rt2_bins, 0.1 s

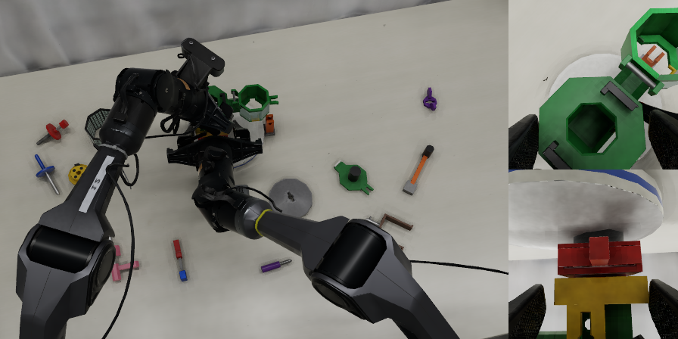R 497 18 75, 86 -2 -51, 2 100 0, 72. L 521 21 125, 35 -36 -86, -71 -70 1, 79. Camera -6 9 986, 42 -5 -91, -13 -99 0

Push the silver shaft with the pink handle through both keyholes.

0 120 129 130 133 128 125 67 124 130 136 126 128 127 50
